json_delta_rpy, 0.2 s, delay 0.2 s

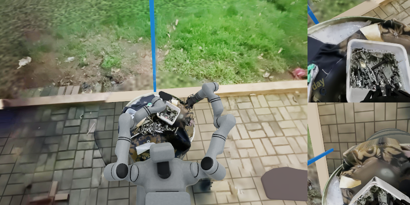R 500 -217 158, 24 27 -93, -97 0 -25, 21. L 473 -59 104, 33 -21 -92, -52 -85 1, 14. Camera -166 46 1204, 56 -1 -83, -4 -100 -2

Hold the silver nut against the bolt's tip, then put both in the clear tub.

{"right": {"position": {"x": 0.3, "y": 1.0, "z": -0.9}, "rotation": {"roll": -0.2, "pitch": -0.1, "yaw": 0.1}}, "left": {"position": {"x": 1.3, "y": -1.6, "z": -13.5}, "rotation": {"roll": -0.1, "pitch": -0.1, "yaw": 0.1}, "grip": 0.00}}
